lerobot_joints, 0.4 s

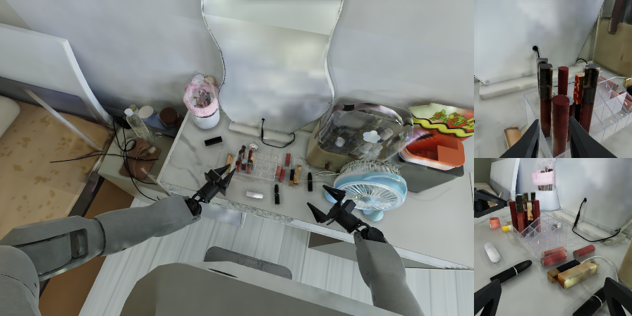R joints 9 -21 12 67 -18 34 56, 429 -158 95, 49 87 -6, 87 -49 0, 89. L joints 5 42 -63 -74 35 -44 -16, 451 178 89, 90 -44 -6, -44 -90 0, 26. Torso joints -67. Base. Head 15 66. Camera 142 72 931, 39 10 -92, 26 -96 0
{"right_j1.pos": 9.5, "right_j2.pos": -20.6, "right_j3.pos": 12.0, "right_j4.pos": 66.7, "right_j5.pos": -18.3, "right_j6.pos": 33.9, "right_j7.pos": 55.7, "right_grip.pos": 99, "left_j1.pos": 4.9, "left_j2.pos": 41.8, "left_j3.pos": -63.0, "left_j4.pos": -74.3, "left_j5.pos": 34.8, "left_j6.pos": -43.8, "left_j7.pos": -15.9, "left_grip.pos": 29, "t1.pos": -67.1, "forward.pos": 0.0, "left.pos": 0.0, "turn_left.pos": 0.0, "pan.pos": 15.2, "tilt.pos": 66.0}

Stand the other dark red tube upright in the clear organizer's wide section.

{"right_j1.pos": 9.5, "right_j2.pos": -20.6, "right_j3.pos": 12.0, "right_j4.pos": 66.7, "right_j5.pos": -18.3, "right_j6.pos": 33.9, "right_j7.pos": 55.7, "right_grip.pos": 99, "left_j1.pos": -0.8, "left_j2.pos": 50.4, "left_j3.pos": -61.6, "left_j4.pos": -88.2, "left_j5.pos": 34.4, "left_j6.pos": -36.4, "left_j7.pos": -19.0, "left_grip.pos": 66, "t1.pos": -67.1, "forward.pos": -0.2, "left.pos": 0.1, "turn_left.pos": 0.0, "pan.pos": 15.3, "tilt.pos": 66.1}
